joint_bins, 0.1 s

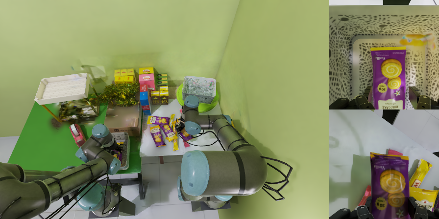R joints 86 -94 134 -129 -84 -35, 380 -176 88, 0 10 -100, -51 86 8, 59. L joints 56 -103 154 -140 -90 -34, 282 272 26, 0 1 -100, 1 100 1, 64. Camera -135 -48 1098, 56 -1 -83, -6 -100 -2

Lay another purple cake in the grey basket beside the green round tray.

128 126 126 131 128 128 173 128 124 126 134 128 128 186
